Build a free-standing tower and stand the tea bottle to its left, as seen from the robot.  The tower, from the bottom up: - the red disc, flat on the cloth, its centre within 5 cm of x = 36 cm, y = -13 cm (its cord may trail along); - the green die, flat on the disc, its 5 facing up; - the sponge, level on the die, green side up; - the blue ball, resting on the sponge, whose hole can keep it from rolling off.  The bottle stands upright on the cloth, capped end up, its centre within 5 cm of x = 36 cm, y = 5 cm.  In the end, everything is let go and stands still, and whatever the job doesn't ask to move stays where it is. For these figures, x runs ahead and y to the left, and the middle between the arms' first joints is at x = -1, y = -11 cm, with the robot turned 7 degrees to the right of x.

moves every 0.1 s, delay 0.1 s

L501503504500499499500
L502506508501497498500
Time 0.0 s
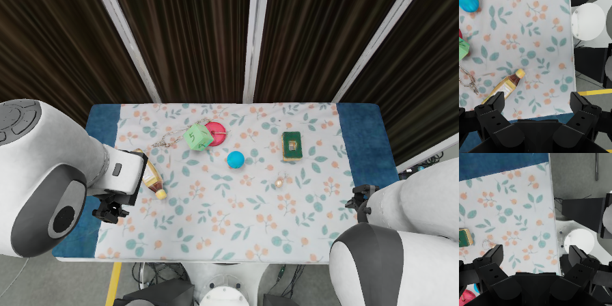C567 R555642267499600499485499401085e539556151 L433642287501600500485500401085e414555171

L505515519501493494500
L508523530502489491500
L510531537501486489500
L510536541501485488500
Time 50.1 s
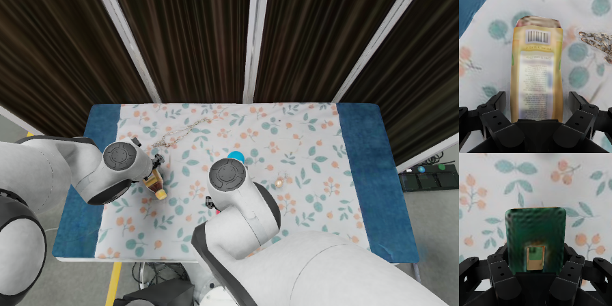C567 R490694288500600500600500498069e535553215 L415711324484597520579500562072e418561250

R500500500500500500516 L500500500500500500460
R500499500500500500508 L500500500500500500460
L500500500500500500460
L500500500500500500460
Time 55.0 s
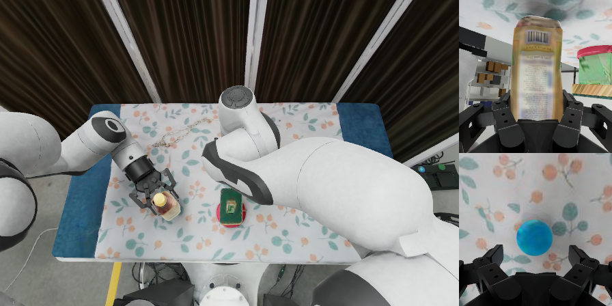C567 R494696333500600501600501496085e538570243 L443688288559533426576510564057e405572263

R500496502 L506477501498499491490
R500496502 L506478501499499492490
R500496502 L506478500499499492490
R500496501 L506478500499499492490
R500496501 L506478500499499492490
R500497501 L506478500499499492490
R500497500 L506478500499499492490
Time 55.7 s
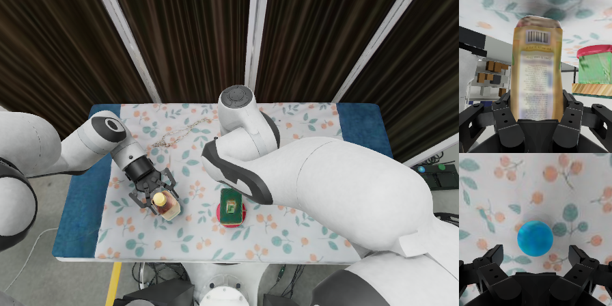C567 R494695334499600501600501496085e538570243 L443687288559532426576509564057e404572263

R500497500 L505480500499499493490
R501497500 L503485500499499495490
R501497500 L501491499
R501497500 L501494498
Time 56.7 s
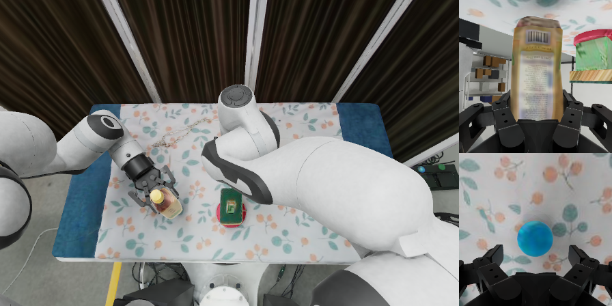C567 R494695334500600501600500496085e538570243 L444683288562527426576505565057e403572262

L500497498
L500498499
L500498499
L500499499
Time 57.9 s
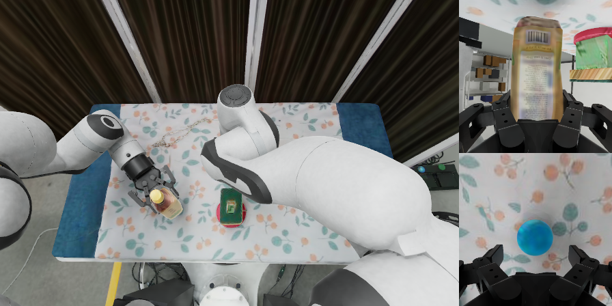C567 R494697333500600499600500498085e538571244 L444682288562526426576505565057e403573262

R498528504 L500525499
R498524506 L500526500
R498521507 L499526500
R498517507503501501500 L498524501
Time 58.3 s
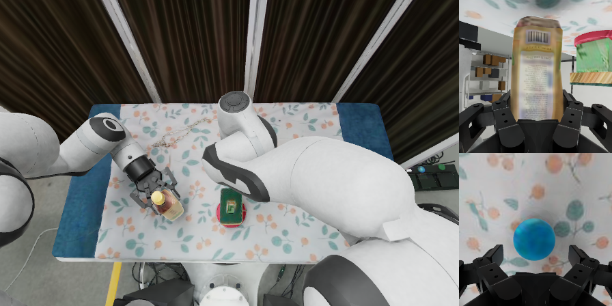C567 R494704332501600497600499499085e537573247 L445686287562525426576504565057e403574264

R497514507503502501500 L498522502
R497513507503502501500 L497521503
R497511507503502501500 L497519503
R497511507503502501500 L497519503502501502490
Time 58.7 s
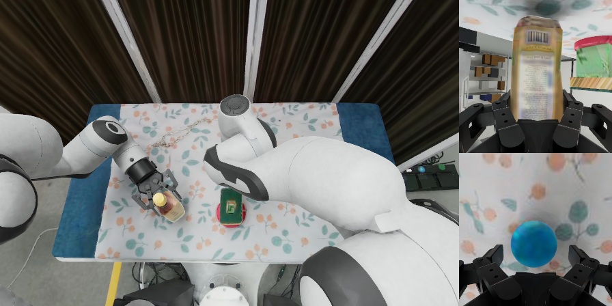C567 R494707332501600497600499500085e537576248 L445688287563525426575504566057e402576265

R497511507503502501500 L497520503502501502490
R497509507503502501500 L497518503502501502490
R497507506503503501500 L497517502501501502490
R498505506503503501500 L497516502501501503490
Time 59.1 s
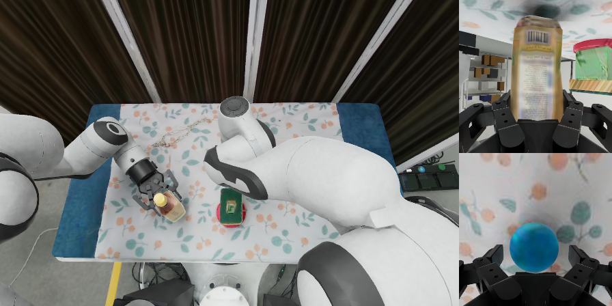C567 R494709332501600497600499500085e537577249 L445689287563525427575504566057e402576265

R498503506504503501500 L497515502501501503490
R498503506504503501500 L497514502501501503490
R497503506504503501500 L497514502501502503490
R497503505503503501500 L497514502501502503490
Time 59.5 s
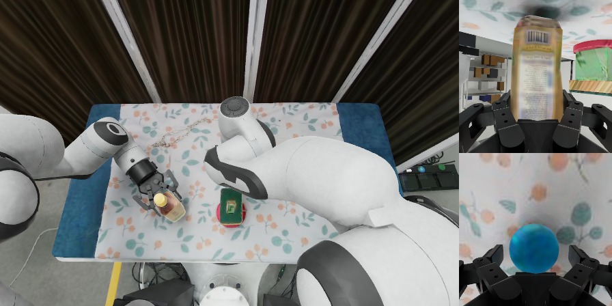C567 R494709333501600497600499500085e537577249 L445689287563525427575504566057e402577266

R498503505503503501500 L497514502501502503490
R498503505503503501500 L497514502501502503490
R498503505503503501500 L497514501501502503490
R498503505503503501500 L497513501501502502490
R498503505503503501500 L498510500
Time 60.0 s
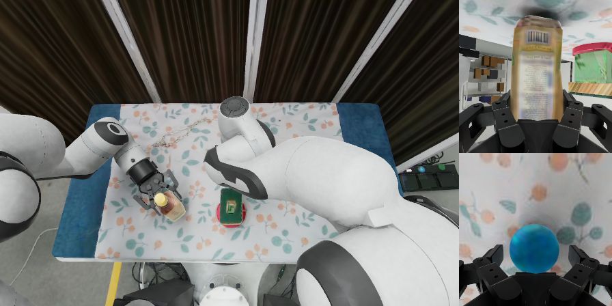C567 R494709333501600498600499499085e537577250 L445691288563526427575504566057e402577266

R498503504503502501500 L498507500
R499502502 L497505500
L497505500
L498504499
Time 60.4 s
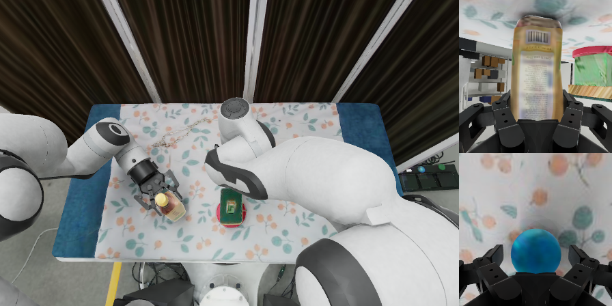C567 R494710334500600500600500498085e537577250 L445692288563526426575504566057e402578267

L498504499
L498503499
L498503499
R500500498 L498503499
R501500497 L498503499
R501500497 L498503499
R501500498 L499503499
R501499498 L498503499
R501499498 L498503499
R501499498 L498503499
R501499498 L498503499
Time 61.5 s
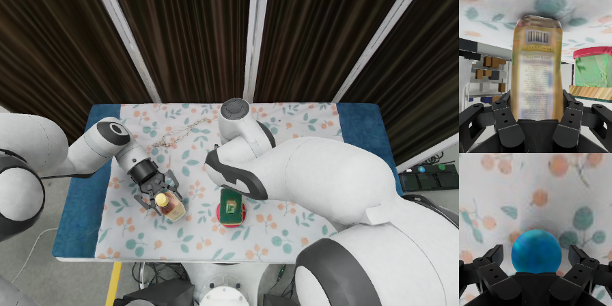C567 R494710334500600500600500498085e537577250 L445692288562527426576505565057e402578267

R501499498500500500460 L498503499500500501528
R500499498500500500460 L498503499500500501528
R500499498500500500460 L498503499500500501528
R501499499500500500460 L499502499500500501521
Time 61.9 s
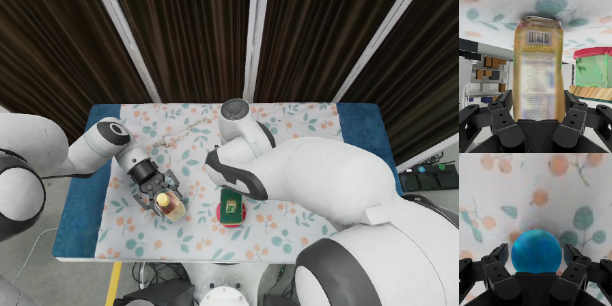C567 R494710334500600500600500498064e537577250 L444692288562527426576505565072e402578267

R501498499500500500460 L500502500500500500513
R501498499500500500460 L501502500500500500505
R501498499500500500460
R501498499500500500460
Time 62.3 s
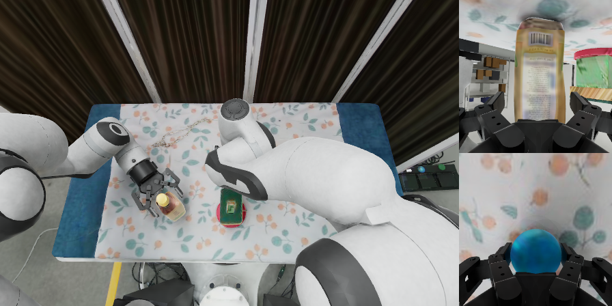C567 R494710334500600500600500498061e537577250 L444693288562527426576505565085e402578267

R501498499
R501498499
R501498499
R501498499
R501498499
R500493499 L499501502
R500488499 L498500503
R500474499 L495498507
R500461499 L492497509
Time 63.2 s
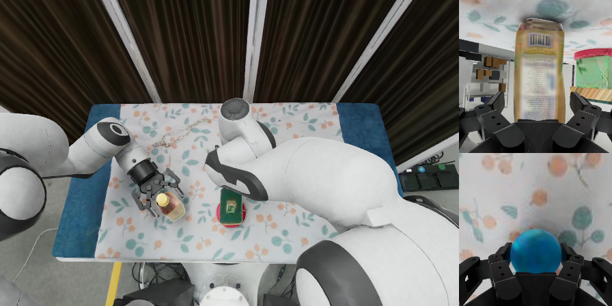C567 R494708335500600501600500498061e537576248 L444693288562527426576505565085e402578267

R500466497 L493497508
R499460493497500500490 L492495509
R499458491496500501490 L491493509
R499455490496500501490 L490491510
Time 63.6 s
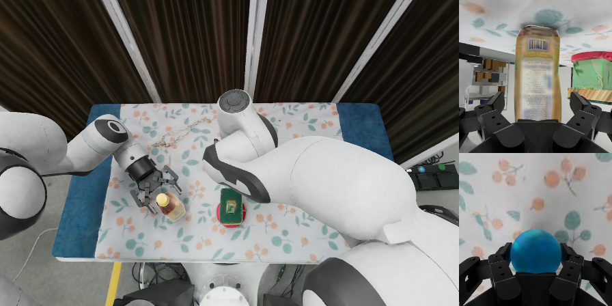C567 R494697336501600504600499497061e537571244 L442693291562529427576504565085e402579268

R499453484496499501490 L486489514
R499452476496498501490 L483488518
R498462475495498501490 L484489516
R498470464496498501490 L483488517
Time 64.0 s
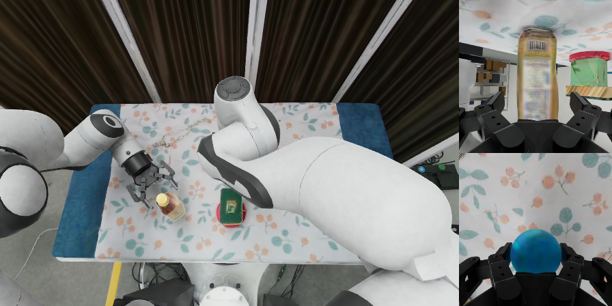C567 R494684334501600504600499496061e538565237 L438691295561529427576504565085e401580268

R497477456496498501490 L482486516
R498483454496498501490 L483486515497500499500
R498486449496497501490 L482484515497499500500
R498487447497498501490 L482483514497499500500
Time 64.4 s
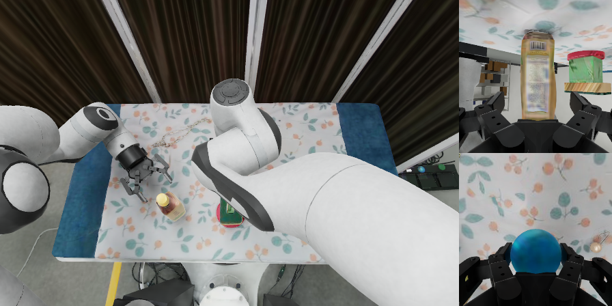C567 R493679323501600502600499496061e537559228 L434689300561529426576503565085e400582269

R497489445497498501490 L481482513497499500500
R497489445498498501490 L482482511497499499500
R497489446499498502490 L483483510496499499500
R497490450500498502490 L485484508496499499500
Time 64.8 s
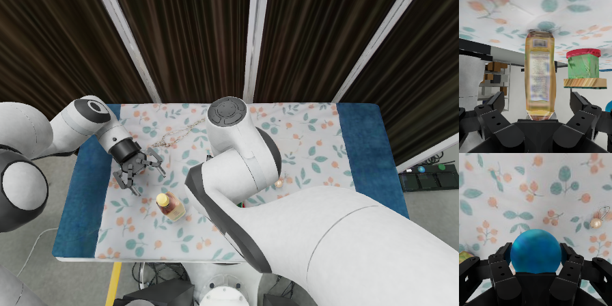C567 R491676308502600500600498495061e536554217 L429685304561530427576503565085e399582269

R498491461500498502490 L489487506496499500500
R498492467500497502490 L491488504497500500500
R497493473500497502490 L492488503497500500500
R496495476500497502490 L493488502497500500500
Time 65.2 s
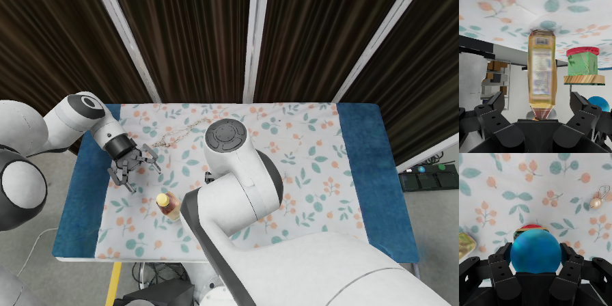C567 R492674298502600501600498495061e535550206 L427684305561530426576503565085e398583269

R494496479500498502490 L493489502497499500500
R493496482499498502490 L493489501497499499500
R493496485499497503490 L493490500497499499500
R493497487499497503490 L494490500497499499500
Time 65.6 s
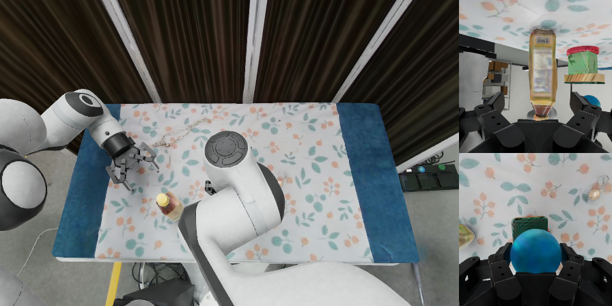C567 R492673293502600501600498495061e535549201 L426682306561530426576503565085e398583269

R493497488499497503490 L494490500497499499500
R492497488499497502490 L494490500497499500500
R491497489499497502490 L495490500497499500500
R491498491499497502490 L495491500497499500500
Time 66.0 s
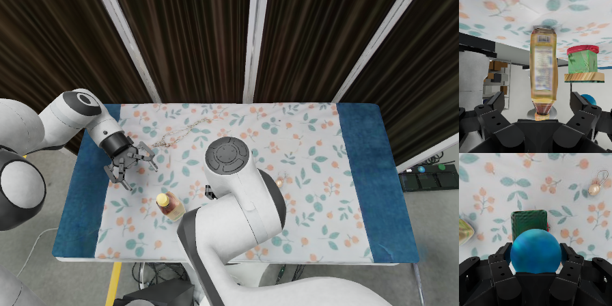C567 R492673290503600501600498496061e535549197 L425682306561530427576503565085e398583269

R491498494499498503490 L496491499497500499500
R492499496499498503490 L497491499497500499500
R492499497499498503490 L497492499497499499500
R492499498499498503490 L497493499497499500500
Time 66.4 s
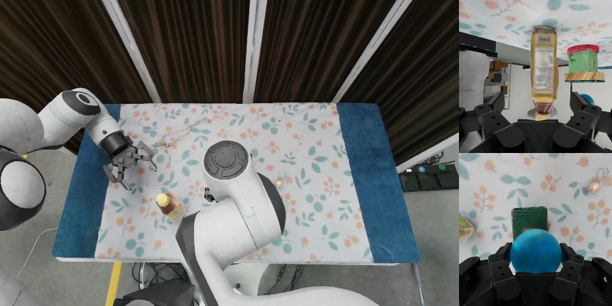C567 R492672289502600501600498495061e534548196 L424682306561529426576503565085e398583269

R492500498499497503490 L497493499497499500500
R492500498499497502490 L497493499497499500500
R492500498499497502490 L497493499497499500500
R492499499499497502490 L497493499497499500500
R492499499499497502490 L498493500
R492499499499497502490 L499495500
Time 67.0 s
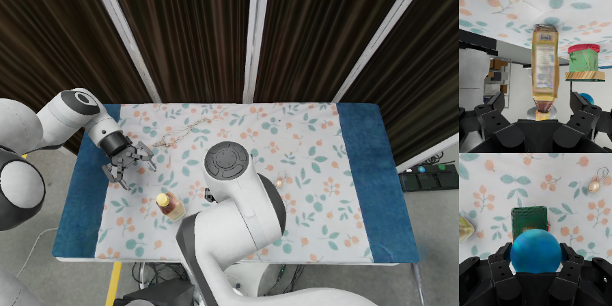C567 R492672289502600501600498495061e534548196 L424680306561528426576505565085e397583269

R492499499499497502490 L500497500
R491499499499497502490 L502498500
R492499499499498502490 L502499500
R493499500 L502499500
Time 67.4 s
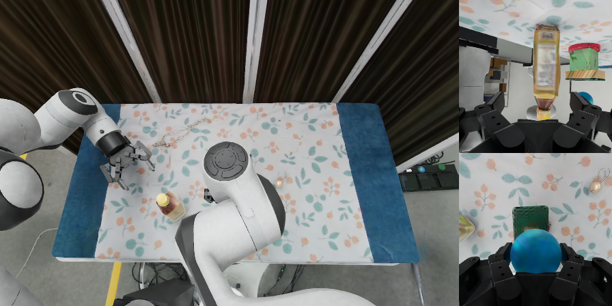C567 R491672288502600501600498497061e534548196 L423680306562528426576505565085e397583269

R495499500 L502499500
R495499501 L502499500
R496499501
R496499501
R496499501
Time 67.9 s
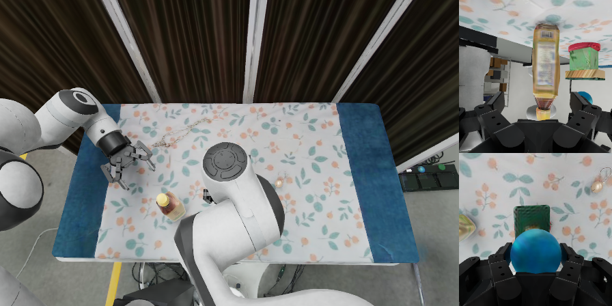C567 R491673288502600501600498497061e534548196 L424680306562528426576505565085e397583269

R496499501
R496499501
R496499501
R497499501
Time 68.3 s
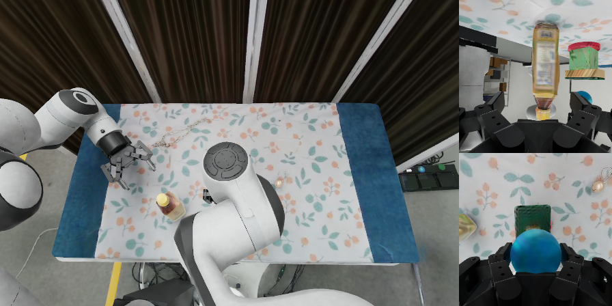C567 R491672288501600501600499497061e534548196 L424680306562527426576505565085e397583269

R497499501
R498500501
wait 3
R499503501
R499506501
R499513501
R500519502
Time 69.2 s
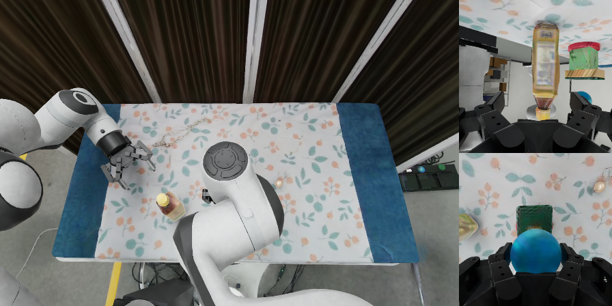C567 R490672288500600501600500498061e534549197 L424680306562527426576505565085e397583269

R500521501
R502522501
R503520501
R504518501
